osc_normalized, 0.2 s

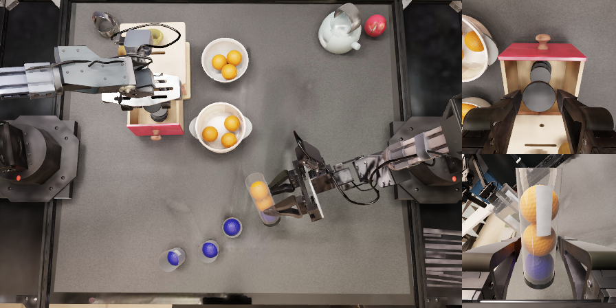R -108 -70 93, -30 92 -24, 76 8 -64, 42. L 104 177 130, 14 -1 -99, -4 100 -1, 44. Camera -155 9 943, 18 0 -98, 0 -100 0

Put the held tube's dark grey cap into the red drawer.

[0.006, -0.005, -0.001, -0.022, 0.207, -0.059, 1.00, 0.000, 0.000, -0.151, 0.002, -0.004, -0.004, 1.00]
